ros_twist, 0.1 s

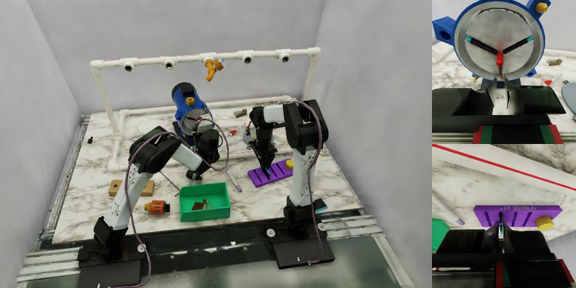R 282 -266 45, -1 0 -100, 24 -97 0, 6. L 454 -13 102, 98 21 -1, 21 -98 3, 19. Camera -425 22 886, 71 -9 -70, -12 -99 0

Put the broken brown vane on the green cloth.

right_twist: {linear: {x: -0.002, y: 0.000, z: 0.032}, angular: {x: 0.00, y: 0.00, z: 0.00}}
right_gripper: {position: 0.000}
left_twist: {linear: {x: 0.009, y: 0.000, z: -0.001}, angular: {x: 0.00, y: 0.00, z: 0.00}}
left_gripper: {position: 0.018}
